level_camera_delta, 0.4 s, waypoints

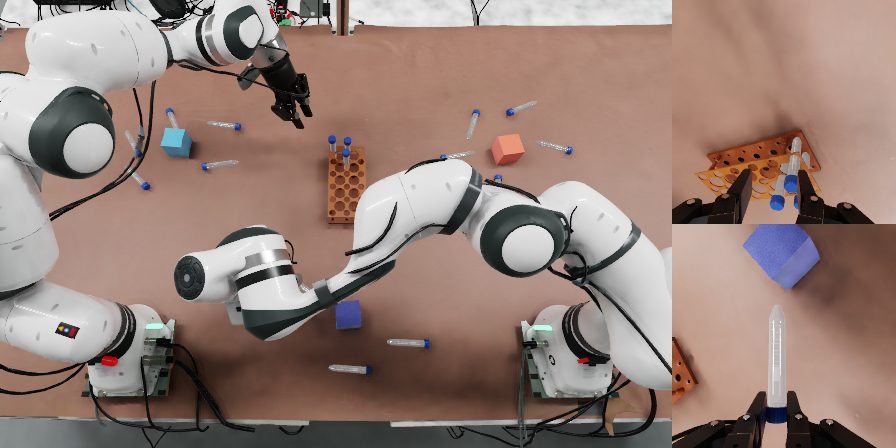R -130 935 214, 30 93 20, -54 34 -77, 20. L -94 886 619, 35 88 -31, 44 14 89, 41. Camera 1045, -1 94 35, 100 1 0

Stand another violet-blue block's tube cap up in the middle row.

R557437608550531510480 L415524537513497544501
